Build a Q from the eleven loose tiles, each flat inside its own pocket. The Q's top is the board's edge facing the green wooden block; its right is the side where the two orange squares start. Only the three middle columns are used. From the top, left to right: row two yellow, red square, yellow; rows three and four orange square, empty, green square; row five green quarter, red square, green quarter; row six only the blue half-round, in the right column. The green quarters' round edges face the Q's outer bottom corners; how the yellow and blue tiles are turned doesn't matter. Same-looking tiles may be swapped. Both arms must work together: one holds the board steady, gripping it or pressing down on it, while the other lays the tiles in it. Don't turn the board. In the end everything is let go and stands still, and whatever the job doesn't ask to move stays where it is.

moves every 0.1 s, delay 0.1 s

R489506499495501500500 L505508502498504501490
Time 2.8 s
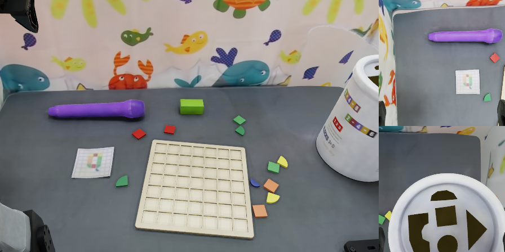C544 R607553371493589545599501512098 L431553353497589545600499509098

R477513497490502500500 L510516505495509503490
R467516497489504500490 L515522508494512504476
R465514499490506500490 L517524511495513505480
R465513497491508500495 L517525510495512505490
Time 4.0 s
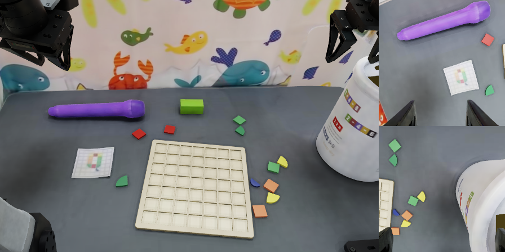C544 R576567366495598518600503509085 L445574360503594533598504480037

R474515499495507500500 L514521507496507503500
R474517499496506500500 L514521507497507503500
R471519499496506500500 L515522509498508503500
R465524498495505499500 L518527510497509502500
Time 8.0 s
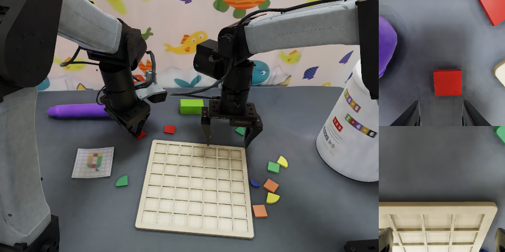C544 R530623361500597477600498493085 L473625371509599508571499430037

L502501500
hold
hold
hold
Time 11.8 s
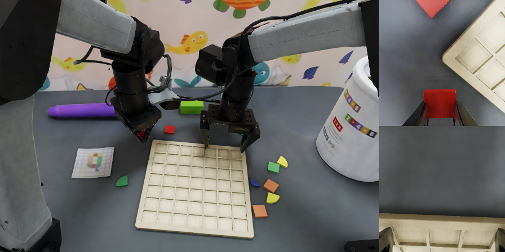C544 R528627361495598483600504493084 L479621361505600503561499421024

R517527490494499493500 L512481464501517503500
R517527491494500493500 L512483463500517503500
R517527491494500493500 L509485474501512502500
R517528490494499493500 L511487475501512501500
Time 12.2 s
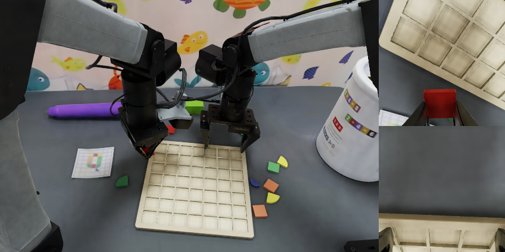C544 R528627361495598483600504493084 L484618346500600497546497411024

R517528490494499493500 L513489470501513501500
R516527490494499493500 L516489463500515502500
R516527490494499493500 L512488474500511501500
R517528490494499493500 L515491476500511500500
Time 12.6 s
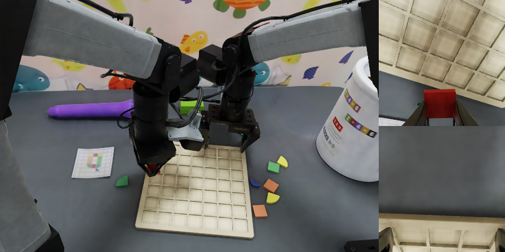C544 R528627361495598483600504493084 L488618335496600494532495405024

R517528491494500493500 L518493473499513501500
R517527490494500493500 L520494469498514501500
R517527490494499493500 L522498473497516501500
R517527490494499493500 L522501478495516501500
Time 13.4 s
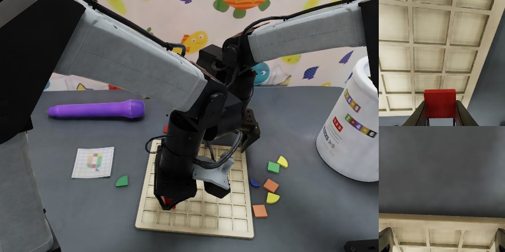C544 R528627361495598483600504493084 L497622322485598488506488401024

R516527490494499493500 L521497506498509496500
R516527490494499493500 L519496507499507495500
R517528490494500493500 L519495508500505495500
R517528491494500493500 L519495509500503495500
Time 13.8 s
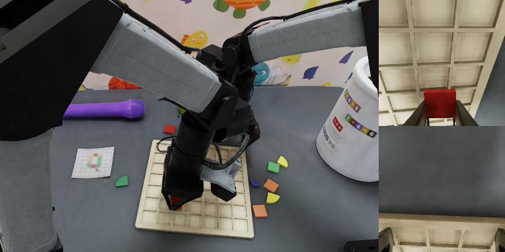C544 R528627361495598483600504493084 L500624323483597485500485401024

R517527491494500493500 L519495509501502495500
R517527491494499493500 L518495509501502495500
R517528490494499493500 L517494508501502495500
R517528490494499493500 L516493507501502495500
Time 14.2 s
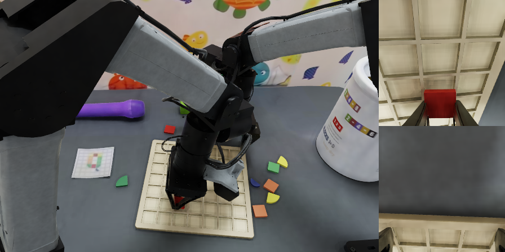C544 R528627361495598483600504493084 L501625324482597485500485401024

R517528490494499493500 L515492506501502494500
R517527490494499493500 L514492506501502494500
R517527490494499493500 L514491506501502495500
R516527490494499493500 L513491505501502495500
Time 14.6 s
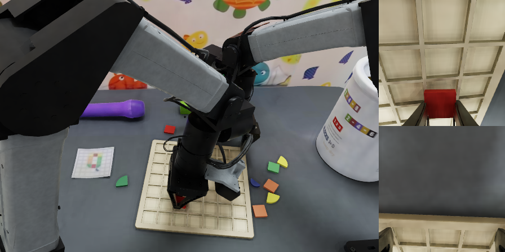C544 R528627361495598483600504493084 L502626325483597485499485401024

R517527491494500493500 L510493504501501496500
R517528490494500493500 L505496501
R517528490494499493500 L503497500
R517527490494499493500 L502497500
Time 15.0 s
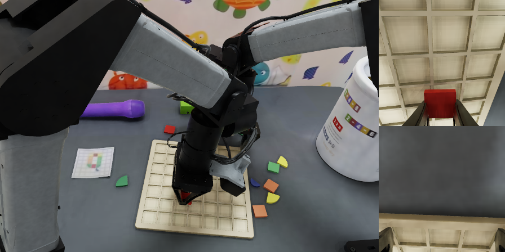C544 R528627361495598483600504493084 L505624326486598486498485401024

R517527491494499493500 L502498500
R517527491494500493500 L501498500
R517528490494499493500
R517528490494499493500
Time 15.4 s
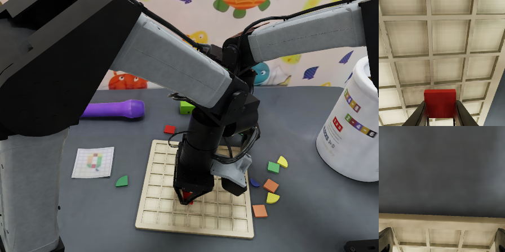C544 R528627361495598483600504493084 L505624326486598486497486401024

R517528490494499493500
R517528490494499493500 L504502503
R517529490494499493500 L507504506500501499500
R517529490494499493500 L508506507
R517529490494499494500 L505508505
R518529490494499494500 L503510504
R518530490494499493500 L504510505
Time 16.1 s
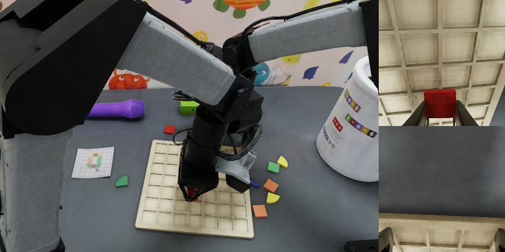C544 R528627361494598483600505493084 L508624328488598487496486401024

R517531489493499493500 L504510505
R517531489493499493500 L503509504
R517530489493499493500 L503508504
R517530489493499493500 L502508504
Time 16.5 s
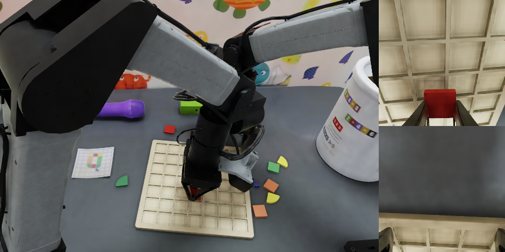C544 R528627361494598483600505493084 L509625329488598487496486401024

R517531489493499493500 L500507502
R517531489493499493500 L498507501
R517530489493499493500 L498507501
R517530489493499493500 L498507501
R517531489493499493500 L498507501
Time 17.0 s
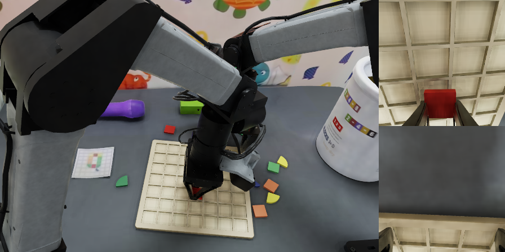C544 R528627361494598483600505493084 L510626330488598487496486401024

R517531489493499493500 L498505501
R517531489493499493500 L499503501
R517530489493499493500
R517530489493499493500
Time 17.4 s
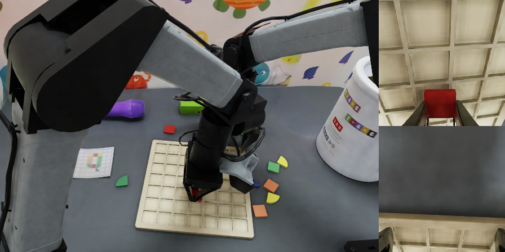C544 R528627361494598483600505493084 L510627329487598486496485401024

R517531489493499493500
R517531489493499493500 L501500503
R517530489493499493500 L503501505
R517531489493499493500 L502501505
R517531489493499493500 L501501505
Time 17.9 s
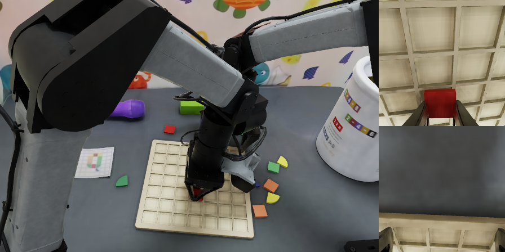C544 R528627361494598483600505493084 L511627330487598486495485401024

R517530489493499493500 L501501506
R517530489493499493500 L501500505
R517531489493499493500 L501500504
R518531489493499493500 L501500503
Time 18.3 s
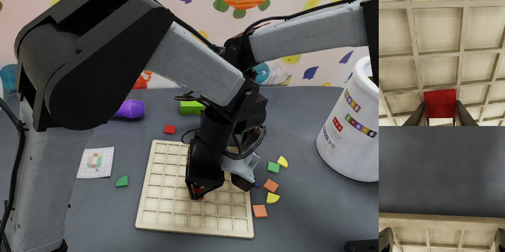C544 R528627361494598483600505493084 L511627331486598486496485401024

R517531489493499493500 L501500503
R517531489493499493500 L501500503
R517531489493499493500 L501500503
R517531489493499493500 L501500503
R517530489493499493500 L501500503
R517531489493499493500 L501500502501500500514
R517531489493499493500 L501500502501500500511
R517530489493499493500 L499500501501500500506
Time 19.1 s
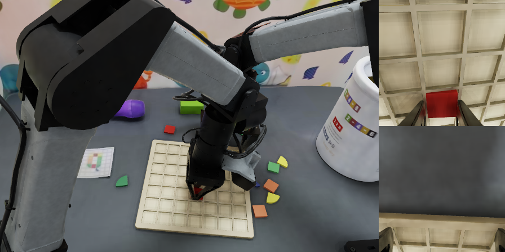C544 R528627361494598483600505493084 L512627332487598486495485401032

R517530489493499493500 L495500498
R517531489493499493500 L495500498
R517531489493499493500 L496500498
R517530489493499493500 L496500498
R517530489493499493500 L496500498
R517531489493499493500 L497500498
R517531489493499493500 L497500498
R517531489493499493500 L497500498
R517530489493499493500 L498500498
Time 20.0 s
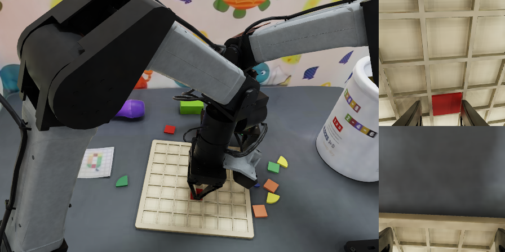C544 R528627361494598483600505493084 L512627332488598486495486401035

R517530489493499493500
R517531489493499493500
R517531489493499493500
R517530489493499493500 L500499500500500500509
R517531489493499493500 L500499500500500500509
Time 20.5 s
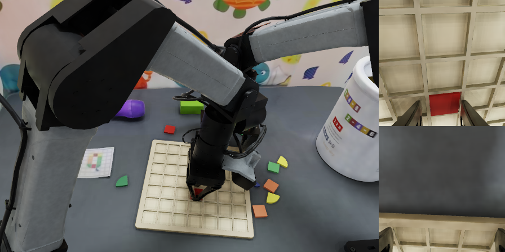C544 R528627361494598483600505493084 L511628332487598486496485401037

R517531489493499493500
R517530489493499493500
R517530489493499493500
R517531489493499493500
R517531489493499493500
R517530489493499493500
R517530489493499493500
R517531489493499493500
R517531489493499493500
R517530489493499493500
R517531489493499493500
R517531489493499493500
R517530489493499493500
R517531489493499493500
R517531489493499493500
R517530489493499493500
R517530489493499493500
R517531489493499493500
R517531489493499493500
R517530489493499493500
R517531489493499493500
R517531489493499493500
R517530489493499493500
R517531489493499493500
R517531489493499493500
R517530489493499493500
R517530489493499493500
R517531489493499493500
R517531489493499493500
R517530489493499493500
R517530489493499493500
R517531489493499493500
R517531489493499493500
R517530489493499493500
R517530489493499493500
R517531489493499493500
R517531489493499493500
R517531489493499493500
R517530489493499493500
R517530489493499493500
R517531489493499493500
R517531489493499493500
R517531489493499493500
R517531489493499493500
R517530489493499493500
R517530489493499493500
R517531489493499493500
R517531489493499493500
R517530489493499493500
R517531489493499493500
R517531489493499493500
R517530489493499493500
R517530489493499493500
R517531489493499493500
R517531489493499493500
R517530489493499493500
R517530489493499493500
R517531489493499493500
R517531489493499493500
R517530489493499493500
R517530489493499493500
R517531489493499493500
R517531489493499493500
R517530489493499493500
R517531489493499493500
R517531489493499493500
R517530489493499493500
R517530489493499493500
R517531489493499493500
R517531489493499493500
R517531489493499493500
R517530489493499493500
R517530489493499493500
R517530489493499493500
R517531489493499493500
R517531489493499493500
R518531489493499493500
R517530489493499493500
R517530489493499493500
R517530489493499493500
R517531489493499493500
R517531489493499493500
R517530489493499493500
R517531489493499493500
R517530489493499493500
R517530489493499493500
R517530489493499493500
R517531489493499493500
R517531489493499493500
R517531489493499493500
R517530489493499493500
R517530489493499493500
R517531489493499493500
R517531489493499493500
R517531489493499493500
R517531489493499493500
R517531489493499493500
R517530489493499493500
R517530489493499493500
R517531489493499493500
R517531489493499493500
R517531489493499493500
R517531489493499493500
R517531489493499493500
R517530489493499493500
R517530489493499493500
R517530489493499493500
R517531489493499493500
R517531489493499493500
R517531489493499493500
R517531489493499493500
R517531489493499493500
R517531489493499493500
R517530489493499493500
R517530489493499493500
R517530489493499493500
R517531489493499493500
R517531489493499493500
R517531489493499493500
R517530489493499493500
R517531489493499493500
R517531489493499493500
R517530489493499493500
R517531489493499493500
R517530489493499493500
R517531489493499493500
R517530489493499493500
R517530489493499493500
R517531489493499493500
R517531489493499493500
R517531489493499493500
R517531489493499493500
R517530489493499493500
R517530489493499493500
R517531489493499493500
R517531489493499493500
R517530489493499493500
R517530489493499493500
R517531489493499493500
R517531489493499493500
R517530489493499493500
R517530489493499493500
R517531489493499493500
R517531489493499493500
R517530489493499493500
R517530489493499493500
R517531489493499493500
R517531489493499493500
R517530489493499493500
R517531489493499493500
R517531489493499493500
R517530489493499493500
R517530489493499493500
R517531489493499493500
R517531489493499493500
R517530489493499493500
R517530489493499493500
R517530489493499493500
R517531489493499493500
R517531489493499493500
R517531489493499493500
R517530489493499493500
R517530489493499493500
R517531489493499493500
R517531489493499493500
R517530489493499493500
R517531489493499493500
R517530489493499493500
R517531489493499493500
R517531489493499493500
R517530489493499493500
R517530489493499493500
R517531489493499493500
R517531489493499493500
R517531489493499493500
R517530489493499493500
R517531489493499493500
R517531489493499493500
R517530489493499493500
R517530489493499493500
R517531489493499493500
R517531489493499493500
R517530489493499493500
R517530489493499493500
R517531489493499493500
R517531489493499493500
R517531489493499493500
R517530489493499493500
R517531489493499493500
R517531489493499493500
R517530489493499493500
R517531489493499493500
R517531489493499493500
R517531489493499493500
R517530489493499493500
R517531489493499493500
R517531489493499493500
R517531489493499493500
R517531489493499493500
R517530489493499493500
R517531489493499493500
R517531489493499493500
R517531489493499493500
R517531489493499493500
R517531489493499493500
R517531489493499493500
R517531489493499493500
R517530489493499493500
R517531489493499493500
R517531489493499493500
R517530489493499493500
R517531489493499493500
R517530489493499493500
R517530489493499493500
R517531489493499493500
R517531489493499493500
R517531489493499493500
R517531489493499493500
R517530489493499493500
R517530489493499493500
R517531489493499493500
R517531489493499493500
R517530489493499493500
R517530489493499493500
R517531489493499493500
R517531489493499493500
R517531489493499493500
R517531489493499493500
R517530489493499493500
R517530489493499493500
R517531489493499493500 L512485499506500502500
R517531489493499493500 L524470497512500505500
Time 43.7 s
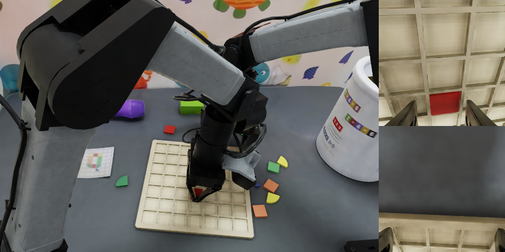C544 R528627361494598483600505493084 L511627332486598486496485401043

R517531489493499493500 L510470496511504499500
R517530489493499493500 L488480495508507493500
R517530489493499493500 L471490494503508494500
R517531489493499493500 L462496497500510495500
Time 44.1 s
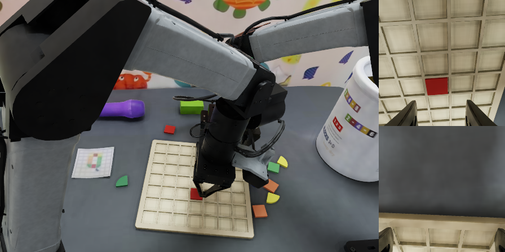C544 R528627361494598483600505493084 L513618330489599496490495401043

R517531489493499493500 L459501500498513495500
R517531489493499493500 L454501500497515495500
R517530489493499493500 L467501499498513496500
R517530489493499493500 L470501499497515495500
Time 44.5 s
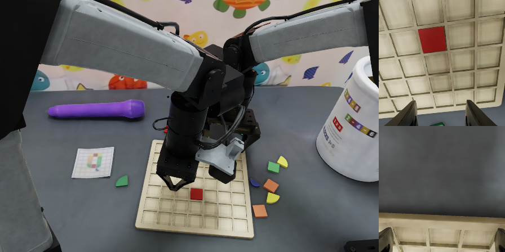C544 R528627361494598483600505493084 L498615331495600499480498402043

R517530489493499493500 L467502501496516494500
R517531489493499493500 L460501503495517493500
R517531489493499493500 L472501500496515494500
R517531489493499493500 L474505500495518494500
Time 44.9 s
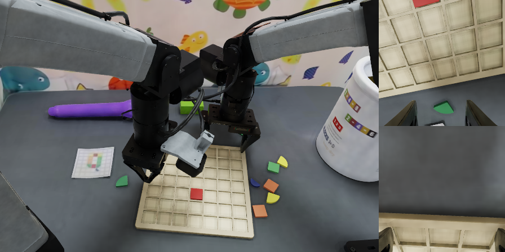C544 R528627361494598483600505493084 L488614334500600499471499404043

R517531489493499493500 L471508501494519493500
R517531489493499493500 L467509502494519493500
R517530489493499493500 L481507498495517494500
R517531489493499493500 L491514495495516494500
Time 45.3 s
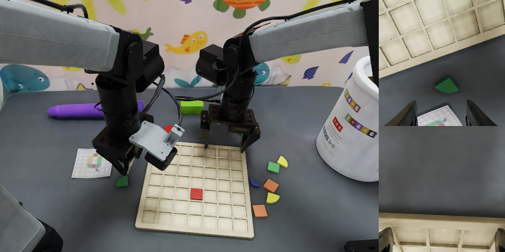C544 R528627361494598483600505493084 L476614338505600496457499410043

R517531489493499493500 L495520494495513494500
R517531489493499493500 L494524494495510495500
R517530489493499493500 L495523492494509496500
R517530489493499493500 L497520491493506497500
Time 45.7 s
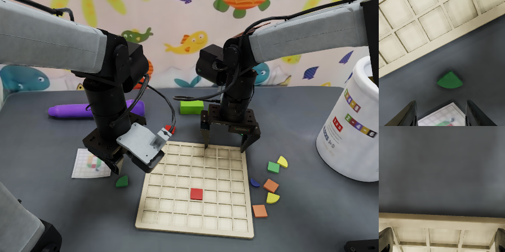C544 R528627361494598483600505493084 L474617339508600496449501414043

R517530489493499493500 L498518491494504498500
R517531489493499493500 L499518491495502498500
R517531489493499493500 L499519490494502498500
R517530489493499493500 L498520490494501499500
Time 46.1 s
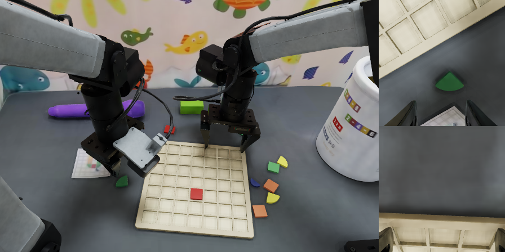C544 R528627361494598483600505493084 L474620339509599496446501416043

R517530489493499493500 L499520491494501499500
R517531489493499493500 L499518491494500499500
R517531489493499493500 L499515490494500499500
R517531489493499493500 L499512490494500499500
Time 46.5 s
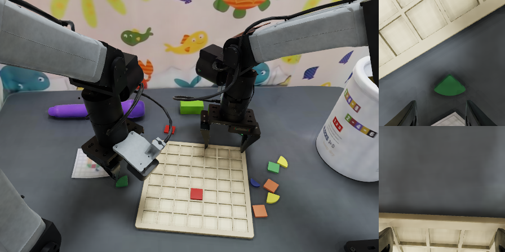C544 R528627361494598483600505493084 L473623339509599495445501416043

R517531489493499493500 L500511490495500499500
R517530489493499493500 L500511490495500499500
R517530489493499493500 L500511490495500499500
R517531489493499493500 L500508492495500499500
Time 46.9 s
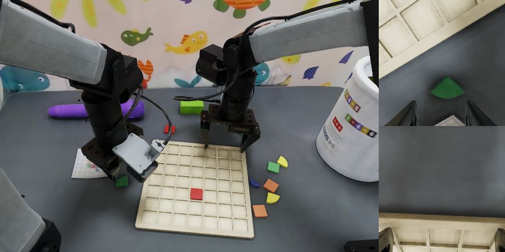C544 R528627361494598483600505493084 L473624338509599493445499416043

R517531489493499493500 L501504496497500499500
R517531489493499493500 L501502498
R517530489493499493500
R517531489493499493500
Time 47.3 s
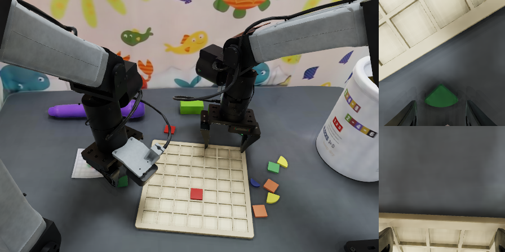C544 R528627361494598483600505493084 L473625337510599490445497417043

R517531489493499493500
R517530489493499493500
R517531489493499493500 L499503501
R517531489493499493500 L498506502
R517530489493499493500 L498508502
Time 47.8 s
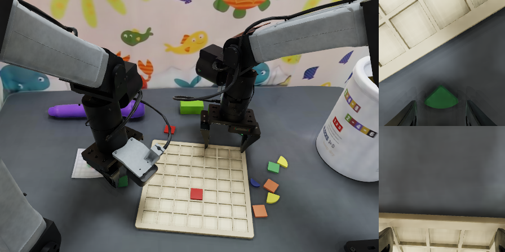C544 R528627361494598483600505493084 L473626337510599490445497417043

R517531489493499493500 L498507501500499500500
R517530489493499493500 L498506501
R517530489493499493500 L498505500
R517531489493499493500 L499504500
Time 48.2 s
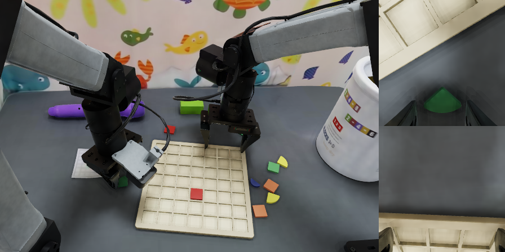C544 R528627361494598483600505493084 L472628337510599491446498416043

R517531489493499493500 L499502500
R517531489493499493500
R517531489493499493500
R517531489493499493500
R517531489493499493500
R517531489493499493500
R517530489493499493500
R517531489493499493500
R517531489493499493500
R517531489493499493500 L500500500500500500484
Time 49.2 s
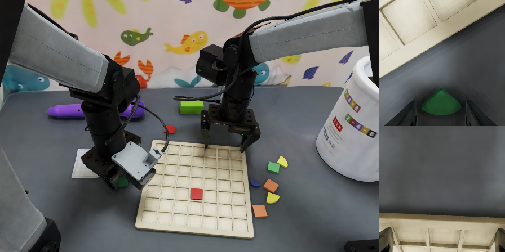C544 R528627361494598483600505493084 L472629337510599490446498416043

R517531489493499493500 L500500500500500500484
R517530489493499493500 L500500500500500500491
R517530489493499493500
R517531489493499493500
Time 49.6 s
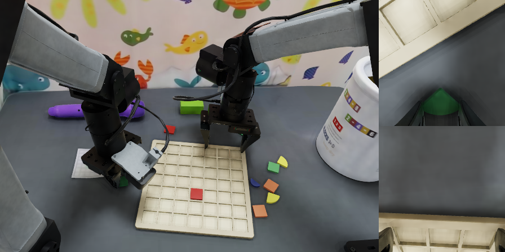C544 R528627361494598483600505493084 L472629337510599490446498416031

R517531489493499493500
R517531489493499493500 L502487506504500499506
R517530489493499493500 L504473513507500498500
R517530489493499493500 L508471511507492499500
R517531489493499493500 L513471509506485501500
R517531489493499493500 L516477502503478502500
R517531489493499493500 L517480497501474504500
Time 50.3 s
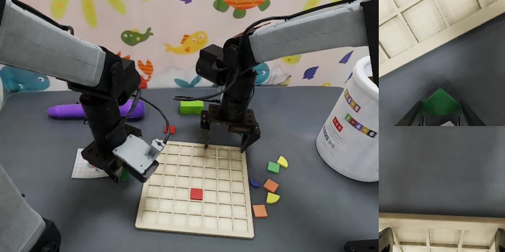C544 R528627361494598483600505493084 L474624337511599493452499412031

R517531489493499493500 L517481496502472505500
R517531489493499493500 L518481496503470505500
R517530489493499493500 L518482495503469505500
R517530489493499493500 L518483494503469505500
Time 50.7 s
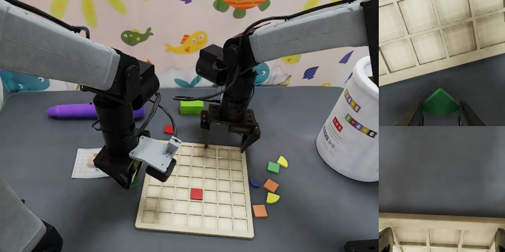C544 R528627361494598483600505493084 L479622332507599490477492403031

R517531489493499493500 L519484493504469505500
R517531489493499493500 L519485493504469505500
R517531489493499493500 L519486494505468505500
R517530489493499493500 L519487494505468505500
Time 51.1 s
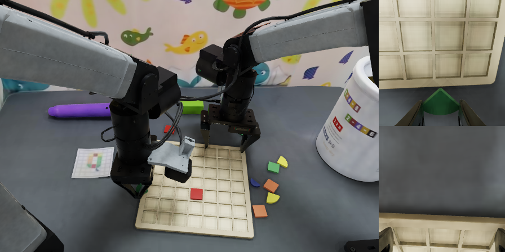C544 R528627361494598483600505493084 L484621327503599490500490401031

R517530489493499493500 L520488496505468505500
R517531489493499493500 L520489497505468505500
R517531489493499493500 L519492499505468505500
R517531489493499493500 L518496499504469506500
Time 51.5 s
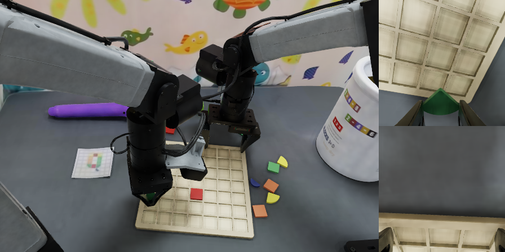C544 R528627361494598483600505493084 L489620323500600491528491404031

R517530489493499493500 L516499502504469506500
R517530489493499493500 L516500504504469506500
R517531489493499493500 L516501510505474505500
R517531489493499493500 L516501513505479504500
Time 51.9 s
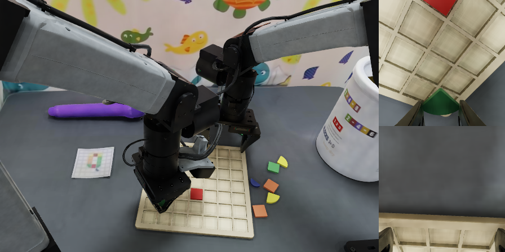C544 R528627361494598483600505493084 L493622321496599488554492416031

R517530489493499493500 L515500514505484503500
R517531489493499493500 L515499514506490501500
R517531489493499493500 L515497514506495500500
R517530489493499493500 L514497514506498500500
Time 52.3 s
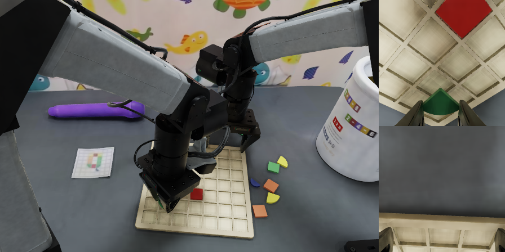C544 R528627361494598483600505493084 L495624323494599487567495426031

R517531489493499493500 L514497514506499500500
R517531489493499493500 L513498514505499500500
R517531489493499493500 L512497512505500500500
R517530489493499493500 L510495511505500500500
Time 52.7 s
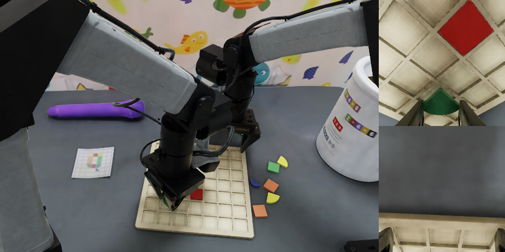C544 R528627361494598483600505493084 L497626324494599487568495426031

R517530489493499493500 L509494510505500500500
R517530489493499493500 L508494509505500500500
R517531489493499493500 L507494508505500500500
R517531489493499493500 L507494508505500500500
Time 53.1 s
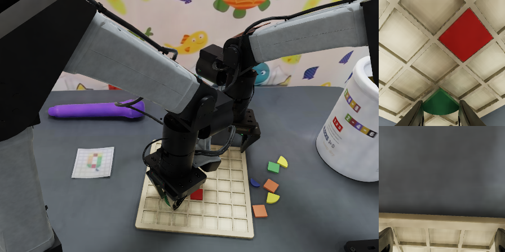C544 R528627361494598483600505493084 L498626325494599488568495426031

R517531489493499493500 L505495507504500500500
R517531489493499493500 L503497504503500500500
R517530489493499493500 L501498502
R517530489493499493500
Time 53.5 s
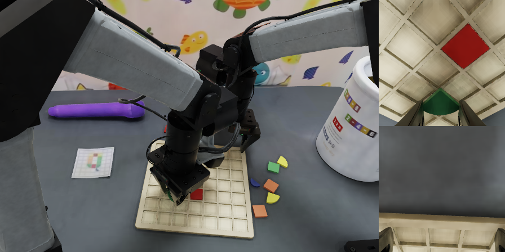C544 R528627361494598483600505493084 L499625327494599491568498426031

R517531489493499493500
R517531489493499493500
R517531489493499493500
R517530489493499493500 L503502503
R517531489493499493500 L505504505
R517531489493499493500 L506506506
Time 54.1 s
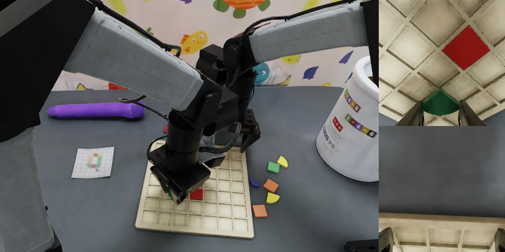C544 R528627361494598483600505493084 L500624328494600493568499426031

R517530489493499493500 L505508505
R517530489493499493500 L505508505
R517531489493499493500 L504506504
R517531489493499493500 L503505504
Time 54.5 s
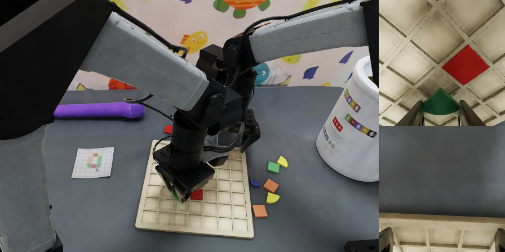C544 R528627361494598483600505493084 L502626329494600493568499426031

R517530489493499493500 L503504504
R517531489493499493500 L502504503
R517531489493499493500 L501504502
R517531489493499493500 L500503501
